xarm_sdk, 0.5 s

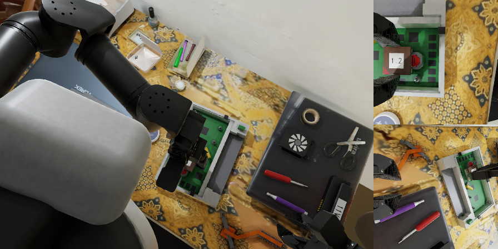R 286 -329 104, 10 56 -82, 98 -17 0, 23. L 283 -29 29, -3 -1 -100, -20 98 0, 51. Camera 110 -155 977, 26 19 -95, 60 -80 0
right.set_servo_cartesian([285.8, -328.8, 104.1, 179.8, -34.9, 80.2])
right.set_gripper_position(213)
left.set_servo_cartesian([283.1, -28.9, 29.4, 180.0, -1.8, -168.2])
left.set_gripper_position(471)

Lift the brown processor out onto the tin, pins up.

right.set_servo_cartesian([294.5, -263.1, 107.4, 201.3, -47.5, 58.4])
right.set_gripper_position(333)
left.set_servo_cartesian([301.9, -17.3, 104.5, 194.3, -13.3, -162.9])
left.set_gripper_position(349)
